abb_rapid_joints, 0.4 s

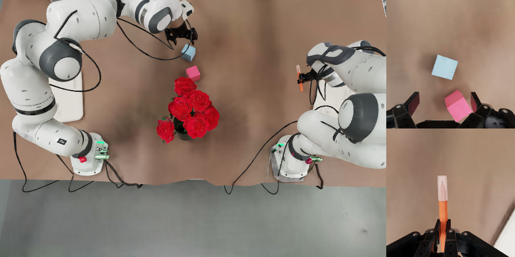R joints -35 -23 27 -169 41 147 -51, 333 -568 113, 11 17 -98, 16 -98 -15, 13. L joints -25 31 -20 -97 3 135 -36, 514 35 160, 2 -20 -98, -12 -97 19, 89. Camera -158 -11 1122, 23 0 -97, 1 -100 0
T_ROB_R: MoveAbsJ [-34.5,-23.1,27.5,-168.6,40.8,146.6,-51.4], vmax, fine, tool0;
T_ROB_R: g_MoveTo 13.1;
T_ROB_L: MoveAbsJ [-25.3,30.8,-19.7,-97.2,2.6,134.8,-36.0], vmax, fine, tool0;
T_ROB_L: g_MoveTo 88.8;

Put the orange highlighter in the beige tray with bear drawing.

T_ROB_R: MoveAbsJ [-43.9,-24.3,26.9,-169.2,33.7,144.9,-46.2], vmax, fine, tool0;
T_ROB_R: g_MoveTo 0.0;
T_ROB_L: MoveAbsJ [-27.2,34.8,-18.5,-91.3,6.6,130.2,-33.4], vmax, fine, tool0;
T_ROB_L: g_MoveTo 88.5;
